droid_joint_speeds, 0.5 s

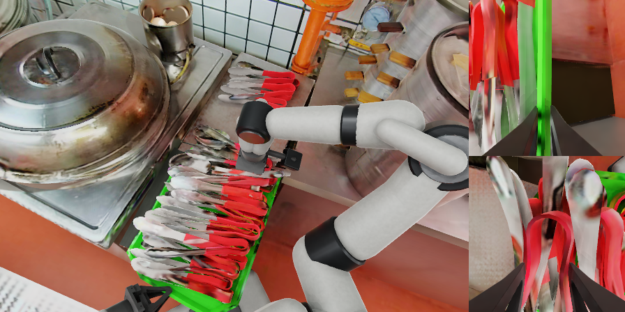R joints 15 143 59 -137 -53 -67 -8, 411 -219 105, 19 -23 -95, -72 62 -30, 39. L joints 54 40 38 -144 6 -73 -78, 224 101 -9, 8 -89 -44, -30 40 -87, 10. Torso joints 538. Base. Camera 125 27 764, 42 -27 -87, -44 -90 7

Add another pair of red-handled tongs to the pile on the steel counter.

[-0.17, -0.03, 0.05, 0.05, 0.01, -0.17, 0.19, 1.00, 0.00, 0.00, 0.00, 0.00, 0.00, 0.00, 0.00, 1.00, 0.000, 0.000, 0.000, 0.000]
